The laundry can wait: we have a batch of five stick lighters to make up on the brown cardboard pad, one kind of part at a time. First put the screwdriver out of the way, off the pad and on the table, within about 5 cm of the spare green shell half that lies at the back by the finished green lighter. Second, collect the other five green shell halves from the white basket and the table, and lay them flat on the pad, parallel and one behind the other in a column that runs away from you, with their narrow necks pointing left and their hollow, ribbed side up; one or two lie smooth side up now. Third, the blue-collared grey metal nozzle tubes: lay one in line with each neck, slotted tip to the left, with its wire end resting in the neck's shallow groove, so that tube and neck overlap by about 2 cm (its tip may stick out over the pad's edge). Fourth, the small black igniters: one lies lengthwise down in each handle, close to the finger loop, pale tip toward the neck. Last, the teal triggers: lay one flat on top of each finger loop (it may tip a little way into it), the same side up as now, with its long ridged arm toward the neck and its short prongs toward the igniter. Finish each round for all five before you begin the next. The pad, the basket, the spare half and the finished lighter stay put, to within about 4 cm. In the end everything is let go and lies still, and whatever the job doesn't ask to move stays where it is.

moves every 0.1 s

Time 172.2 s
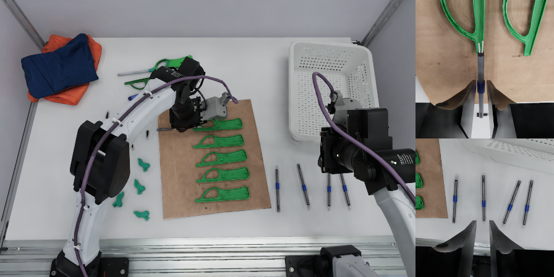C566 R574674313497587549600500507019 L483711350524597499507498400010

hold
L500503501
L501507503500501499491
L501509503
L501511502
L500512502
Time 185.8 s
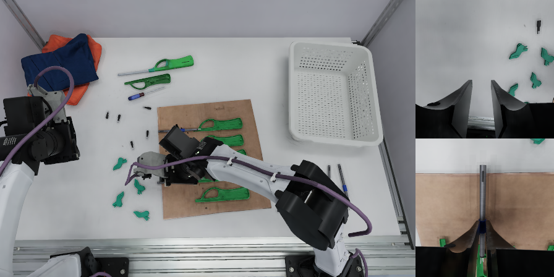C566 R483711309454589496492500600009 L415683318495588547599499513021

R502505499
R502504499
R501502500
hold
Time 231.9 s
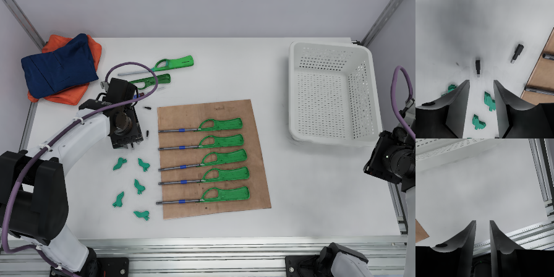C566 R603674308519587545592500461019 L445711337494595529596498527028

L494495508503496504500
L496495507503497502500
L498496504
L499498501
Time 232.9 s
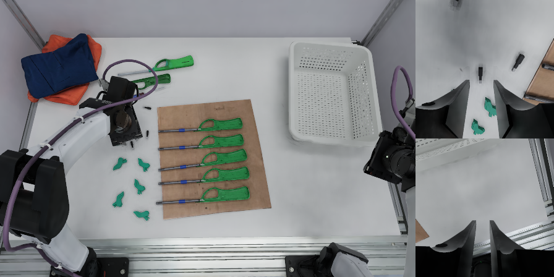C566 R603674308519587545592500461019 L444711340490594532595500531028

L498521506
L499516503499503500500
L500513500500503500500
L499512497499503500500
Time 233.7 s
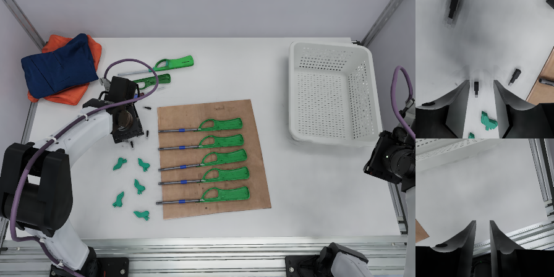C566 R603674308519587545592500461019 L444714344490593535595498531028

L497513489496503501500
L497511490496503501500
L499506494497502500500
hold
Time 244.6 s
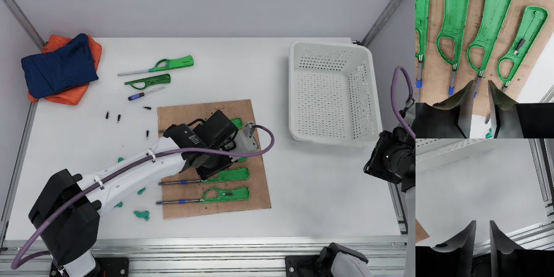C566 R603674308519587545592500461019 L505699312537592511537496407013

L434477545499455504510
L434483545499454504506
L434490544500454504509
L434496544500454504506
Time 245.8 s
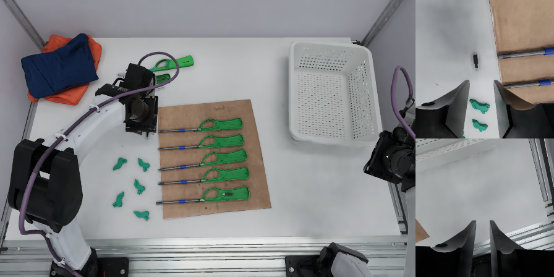C566 R603674308519587545592500461019 L457708346505595531600497492028

L493511513502492503500
L494505510502494503500
L493501507502495503500
L493499507502495503500
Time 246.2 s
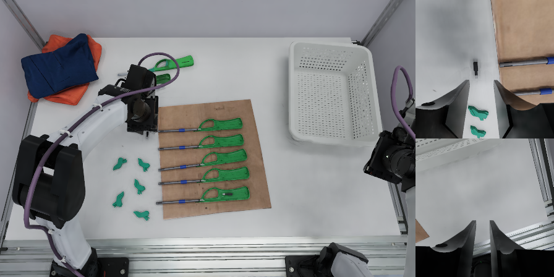C566 R603674308519587545592500461019 L457710347505595531600497494028

L493499506502496503500
L493499506502496503500
L494499505501496503500
L495499504501497502500
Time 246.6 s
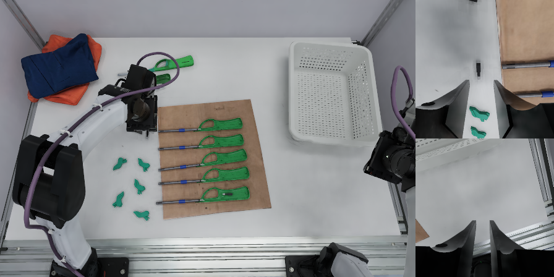C566 R603674308519587545592500461019 L456710348502595532600499497028

L497499504
L499498503
L500497503
L500498501
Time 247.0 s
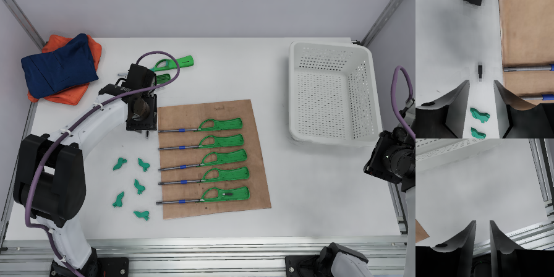C566 R603674308519587545592500461019 L456710349501594533600500498028

hold
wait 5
L500508502
L500516506
L500520506
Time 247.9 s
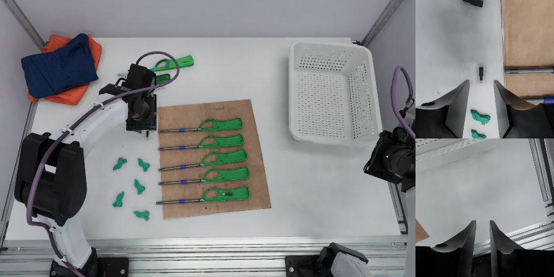C566 R603674308519587545592500461019 L455712349500595532600500498028

L501519507
L502512506
L502507505503502499500
L502506503
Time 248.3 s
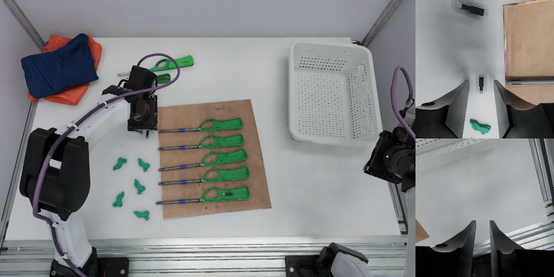C566 R603674308519587545592500461019 L455715351501595533600500499028

L501507500
L500508498
L499508496
L499508495
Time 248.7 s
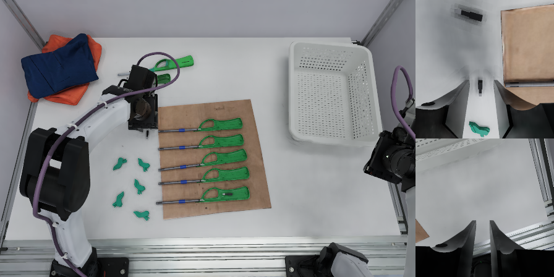C566 R603674308519587545592500461019 L456715352501594534600499499028

L499508495
L499508495
L499506496
L500503499
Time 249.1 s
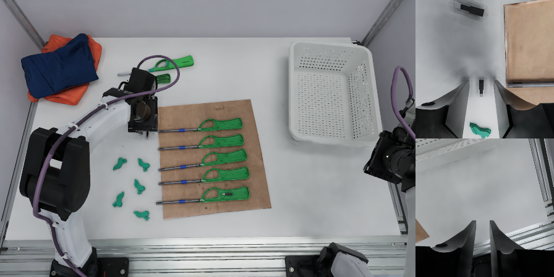C566 R603674308519587545592500461019 L455717351501594533600500498028

hold
hold
hold
hold
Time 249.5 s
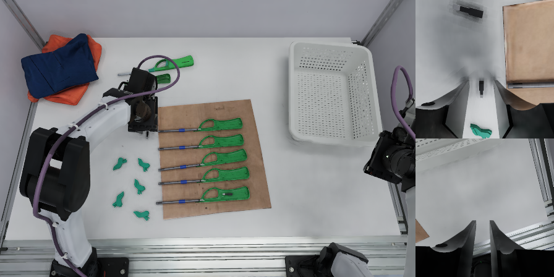C566 R603674308519587545592500461019 L455717351501594534600500497028

hold
L500501499499500500472
L500501499499499500472
L500500499499499500483
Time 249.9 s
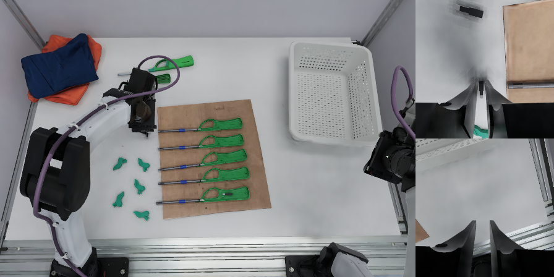C566 R603674308519587545592500461019 L455717351501594533600500497006

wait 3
L500492499
L500484499
L505465496499503500496
L511446495500507500496
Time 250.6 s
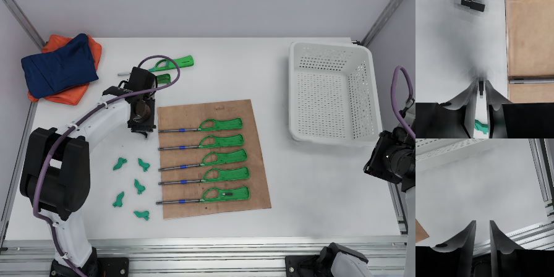C566 R603674308519587545592500461019 L455715350500595530600501497006

L531445484501519499496
L547448471502531498496
L563460457502542498496
L570469453502548497496
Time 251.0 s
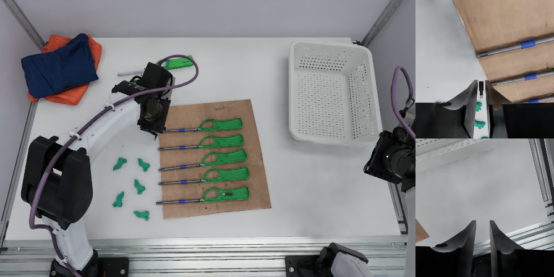C566 R603674308519587545592500461019 L468705344508596528596500471006

L568477454502549497496
L563483455502549497496
L561485454502549497496
L562485455503549496496
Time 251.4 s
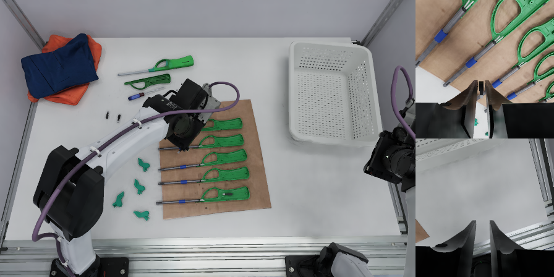C566 R603674308519587545592500461019 L488704331521596520572499431006

L564484455503549494496
L566484457503549493496
L565488462503545493496
L562495465503542494496
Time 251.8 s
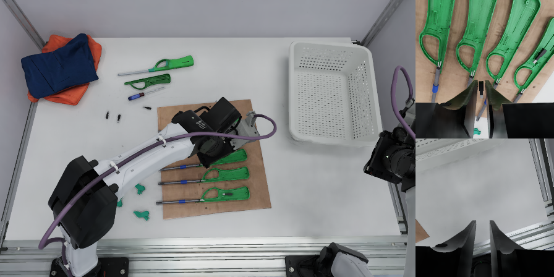C566 R603674308519587545592500461019 L508702320533594510534498406006

L548509473502533495496
L537518480501525496496
L525517491501515496496
L521513499501509495496
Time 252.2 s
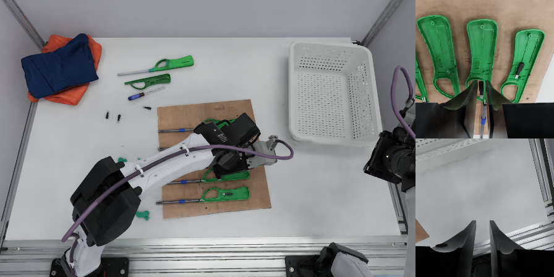C566 R603674308519587545592500461019 L516709314533594502513497401006

L517504500502506495496
L515498499502505494496
L514494498501504494496
L512494497501504495496
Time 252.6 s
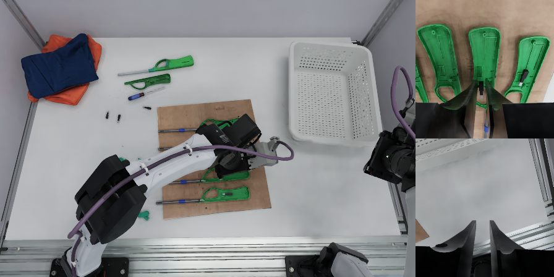C566 R603674308519587545592500461019 L517711315534594502512498401006

L511494496500504496496
L510494496501504496496
L509494496501503496496
L508495497501502497496
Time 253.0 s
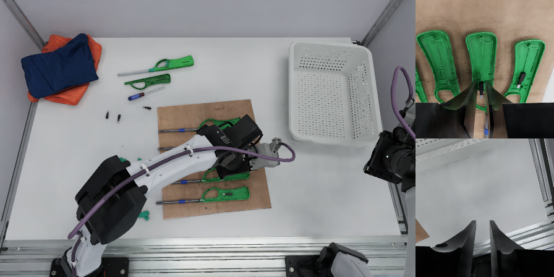C566 R603674308519587545592500461019 L519710314537593501509498400006

L505495499
L501496500
L500496501
L500496501
L500496502
L500497502
L500497501
L500497501
L500497501
L500497501
L500497501
L500497501
L500497501
L500497501
L500497501
L502501501501501497496
L505505501501502495496
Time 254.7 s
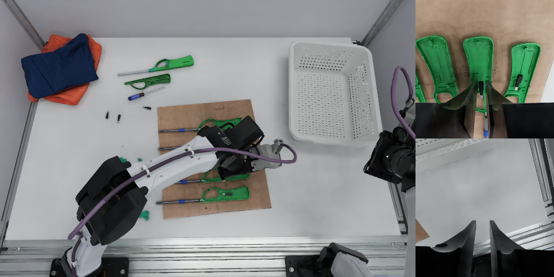C566 R603674308519587545592500461019 L520710314538592502508498400006

L505507501501502495496
L502511499500503496496
L499512498
L498512498
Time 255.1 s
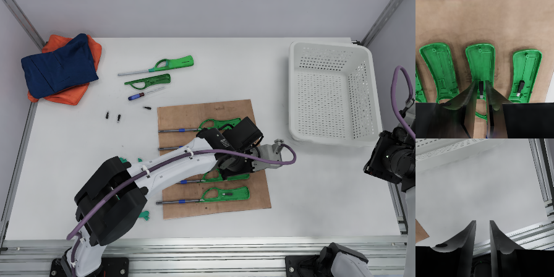C566 R603674308519587545592500461019 L522711315542591503507500400006

L498510498
L497509498
L496509497
L495509497
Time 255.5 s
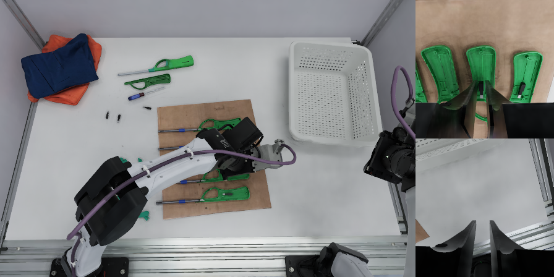C566 R603674308519587545592500461019 L523711315543590503507500400006

L495509496498501501514
L495509497498501501506
L496508497
L498505498
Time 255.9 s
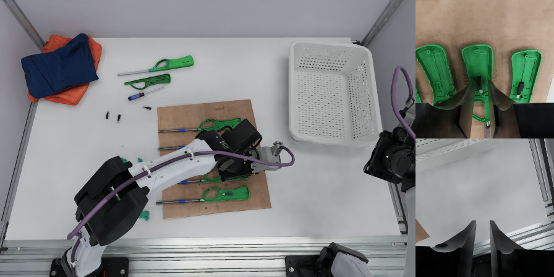C566 R603674308519587545592500461019 L522713314542591501506499400012

L499503499
L499502500
L499502500
L500498500
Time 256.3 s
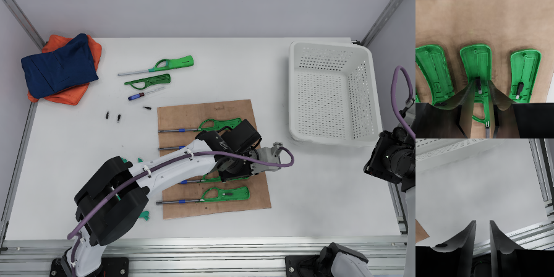C566 R603674308519587545592500461019 L522713314542591501505499400012

L500496501
L500491501
L500486501
L500479501
L501473501
L502467502
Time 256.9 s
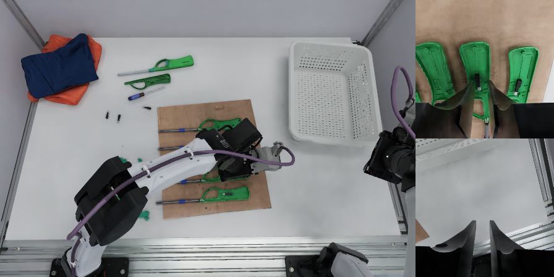C566 R603674308519587545592500461019 L521711313541591500505498400012

L502464502
L495468504501497500500
L489473507501495500500
L472480515500488502500
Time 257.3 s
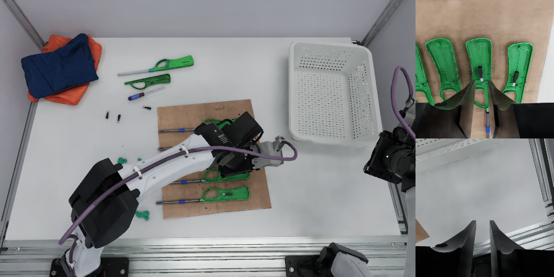C566 R603674308519587545592500461019 L521704315542591502506499400012

L458484524499481502500
L441490531498473504500
L429495535497468505500
L426497538498465505506
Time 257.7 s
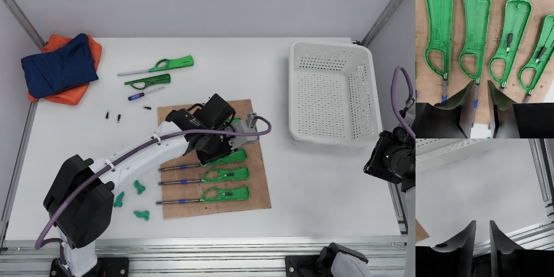C566 R603674308519587545592500461019 L507701323541591508525497403012

L427498538498463505506
L429498539499462505509
L431498539499462504505
L430499539499462504508
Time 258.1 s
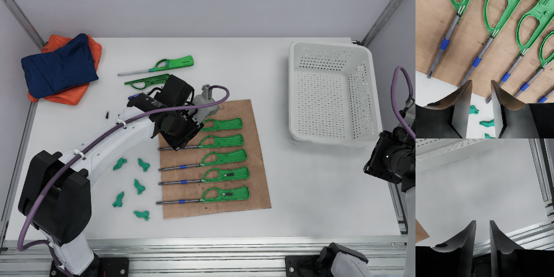C566 R603674308519587545592500461019 L481701336532593520561496421021

L429499538499462504505
L429498538499462504507
L429498537499462504500
L430499539499462504500
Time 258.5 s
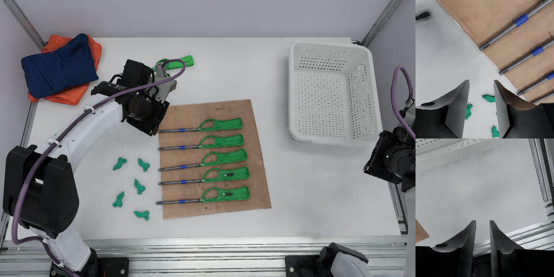C566 R603674308519587545592500461019 L458701346522593529585496448029

L431500541498462504500
L437507541497465504500
L441517535495468504500
L455527525494475504500
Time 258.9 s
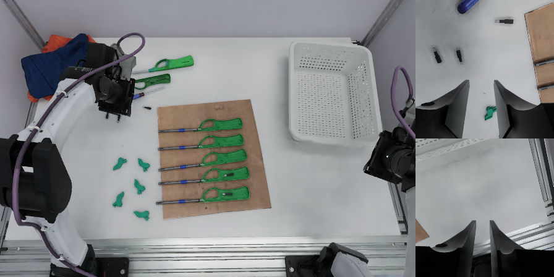C566 R603674308519587545592500461019 L438701359511593536598497478029

L466531520494480503500
L481528514496487503500
L491525513498492503500
L497516511499495503500
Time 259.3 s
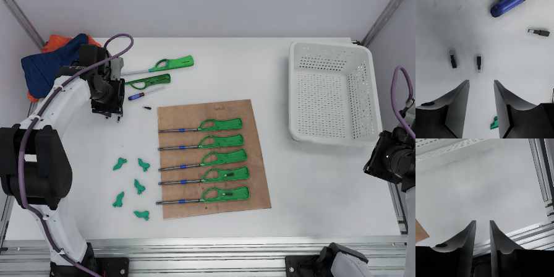C566 R603674308519587545592500461019 L432707361507594533599497489029

L498511510500496503500
L498509508500496503500
L498508508500496503500
L498508507500496503500
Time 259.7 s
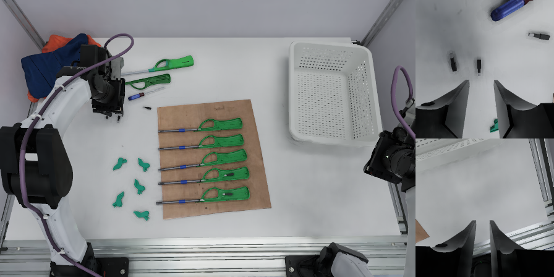C566 R603674308519587545592500461019 L432708362507594533599497489029

L498508506499496503500
L498507505499497502500
L499504504
hold
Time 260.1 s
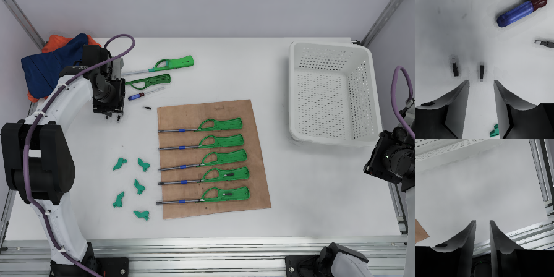C566 R603674308519587545592500461019 L431710363504595532600498492029

L501498501
L501498500
L502499499
hold
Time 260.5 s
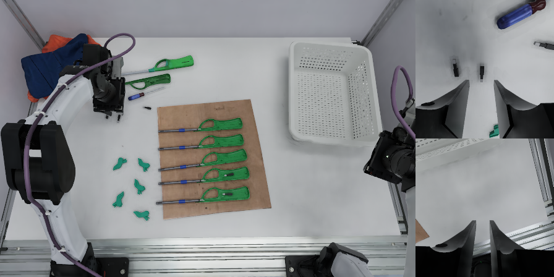C566 R603674308519587545592500461019 L431710363504594533600499493029

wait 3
L501507502500502500500
L501515506500504500500
L501519506500504500500
L501521505500504500500
L500515504500503500500
